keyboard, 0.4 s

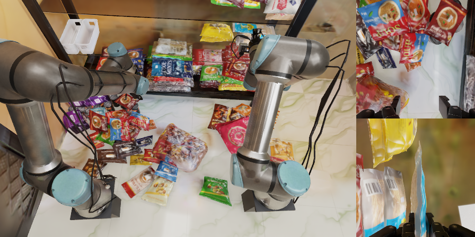R 418 791 1016, 15 14 98, 2 -99 14, 20. L -198 943 711, 21 98 -2, 9 0 100, 60. Camera 1266, 0 86 51, 100 0 0

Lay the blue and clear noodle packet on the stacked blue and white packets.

R> f3 s1 x20 L> x1
